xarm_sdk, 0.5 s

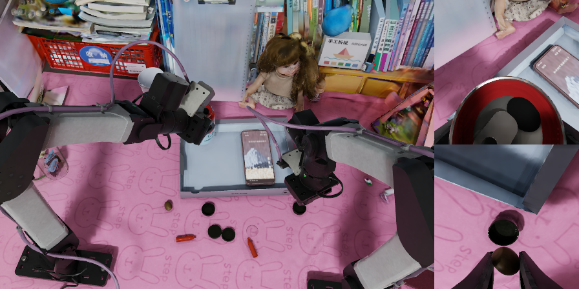R 210 -201 55, 0 0 -100, 57 -82 0, 20. L 359 64 127, 62 -42 -66, -57 -82 -1, 64. Camera -213 -49 834, 58 7 -81, 12 -99 0
right.set_servo_cartesian([210.1, -200.8, 55.4, -179.9, 0.0, 34.7])
right.set_gripper_position(187)
left.set_servo_cartesian([359.0, 64.0, 126.6, -179.0, -48.6, -35.2])
left.set_gripper_position(604)

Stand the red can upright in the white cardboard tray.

right.set_servo_cartesian([206.6, -202.0, 28.3, -179.6, 0.0, 34.6])
right.set_gripper_position(71)
left.set_servo_cartesian([358.4, 63.5, 93.4, -179.6, -48.8, -34.8])
left.set_gripper_position(534)
